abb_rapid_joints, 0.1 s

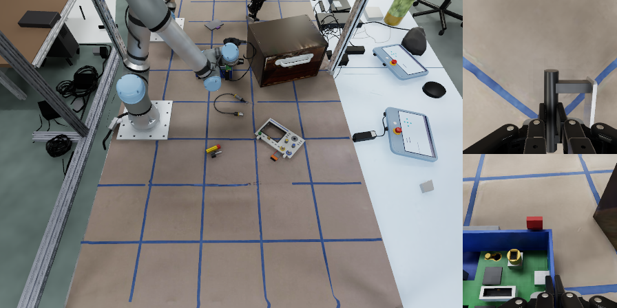R joints 97 -69 128 -158 -50 -77, 445 -9 54, 4 64 -77, 100 -7 0, 5. L joints -70 -116 -101 -56 89 67, 592 446 55, -7 -6 -100, -72 -68 9, 14. Camera 436 -1136 1006, 0 49 -87, 100 -1 0
T_ROB_R: MoveAbsJ [96.9,-68.8,128.0,-158.4,-50.5,-76.6], vmax, fine, tool0;
T_ROB_R: g_MoveTo 5.3;
T_ROB_L: MoveAbsJ [-69.9,-116.0,-101.3,-56.0,89.1,66.5], vmax, fine, tool0;
T_ROB_L: g_MoveTo 13.8;

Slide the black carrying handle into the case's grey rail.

T_ROB_R: g_MoveTo 0.0;
T_ROB_L: MoveAbsJ [-77.9,-109.9,-107.9,-55.2,89.5,50.5], vmax, fine, tool0;
T_ROB_L: g_MoveTo 0.0;
